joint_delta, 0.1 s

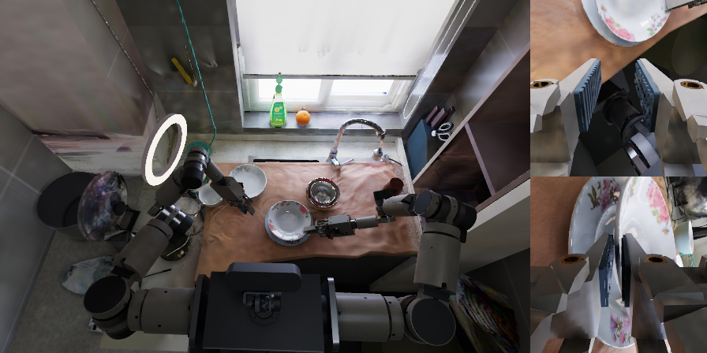R joints 8 73 100 79 -119 -57 -46, 343 -162 58, 2 88 -48, 33 44 83, 6. L joints -161 -108 130 -83 -71 114 -65, 350 73 234, -17 -43 -88, -31 -83 47, 25. Camera -86 -21 1238, 50 3 -87, 3 -100 -2

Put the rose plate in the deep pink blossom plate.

R496500501498500500498494 L500500500500500500500501
